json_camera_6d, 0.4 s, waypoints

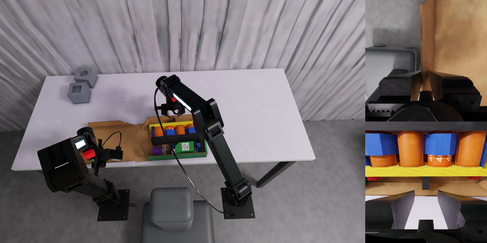R -45 -29 1069, 0 49 87, -100 8 -4, 37. L -372 195 1004, 0 49 87, -7 -87 49, 11. Camera 1004, -2 -50 -87
{"right": {"position": [-0.045, -0.029, 1.069], "rotation": [0.090, 0.866, -0.493, -0.996, 0.079, -0.042], "gripper": 0.037}, "left": {"position": [-0.372, 0.195, 1.004], "rotation": [-0.997, 0.062, -0.036, -0.072, -0.870, 0.487], "gripper": 0.011}}

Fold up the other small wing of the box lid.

{"right": {"position": [-0.043, -0.029, 1.069], "rotation": [0.093, 0.867, -0.489, -0.996, 0.085, -0.040], "gripper": 0.038}, "left": {"position": [-0.372, 0.182, 1.009], "rotation": [-0.998, 0.063, -0.029, -0.069, -0.835, 0.545], "gripper": 0.000}}
